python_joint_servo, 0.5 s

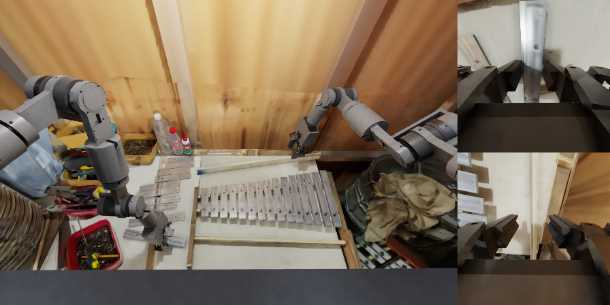R joints 153 -75 -114 -18 42 73 -91, 725 -306 101, 8 10 -99, 98 15 9, 49. L joints 4 91 76 -104 -15 22 -86, 346 247 26, 1 0 -100, -99 13 -1, 33. Torso joints 39. Base. Camera 107 1 931, 59 0 -81, 0 -100 0
right.servo_j([2.674, -1.309, -1.986, -0.313, 0.739, 1.276, -1.590])
right.gripper.move(0.049)
left.servo_j([0.072, 1.588, 1.334, -1.813, -0.264, 0.388, -1.498])
left.gripper.move(0.033)
torso.move(0.039)
base.move(0.000, 0.000, 0.000)

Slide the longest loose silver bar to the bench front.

left.servo_j([0.080, 1.630, 1.351, -1.856, -0.202, 0.443, -1.456])
left.gripper.move(0.000)
